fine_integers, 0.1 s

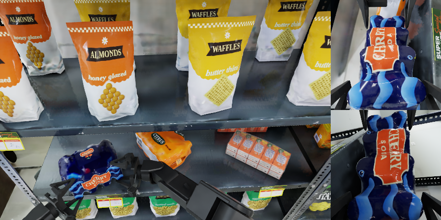R 504 215 76, 14 98 -12, 19 9 98, 92. L 435 351 78, 79 -60 -9, -18 -9 -98, 93. Camera -14 29 869, 73 -1 -68, -4 -100 -2
50399,21525,7569,-3632,-23078,-20686,9178,43462,35096,7785,-10512,17196,-17161,9251

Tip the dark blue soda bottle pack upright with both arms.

50691,21952,8461,-3551,-23034,-20836,5960,43556,35214,7995,-10456,17097,-17099,6008
